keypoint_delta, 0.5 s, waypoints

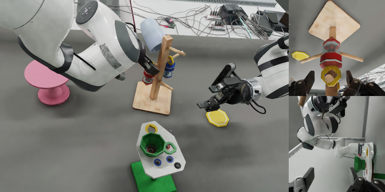R 270 530 469, -89 -18 -43, -17 98 -6, 68. L 107 564 633, 57 74 37, -53 -2 85, 62. Camera 787, 11 75 65, 99 -14 0

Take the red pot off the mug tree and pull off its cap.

R500500500501495500499504500 L500500500532503449467500553
